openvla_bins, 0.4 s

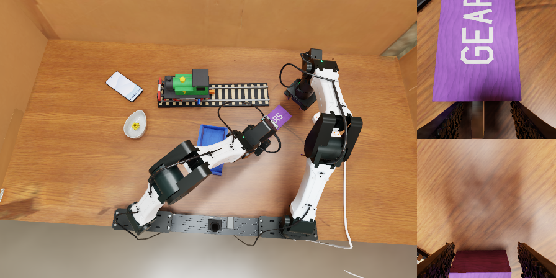R 347 -146 935, 7 25 96, 68 70 -23, 54. L 198 -5 916, 42 -12 90, 67 71 -22, 42. Camera 901, 1 -31 -95

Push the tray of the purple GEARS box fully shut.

128 127 127 129 129 127 149 133 123 128 128 128 128 112
